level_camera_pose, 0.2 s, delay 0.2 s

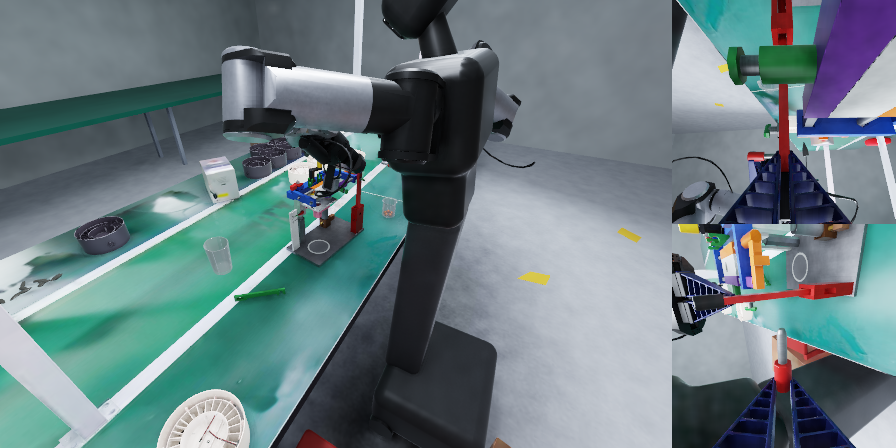R 203 406 965, -53 50 -68, 31 86 40, 15. L 73 399 891, 44 70 56, -79 0 62, 9. Camera 644, 0 56 83, 100 0 0
R551602491447550432531586540015 L518600473544570556421500562009

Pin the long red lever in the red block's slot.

R547612482447550431531587539000 L518600473544570556421500562000
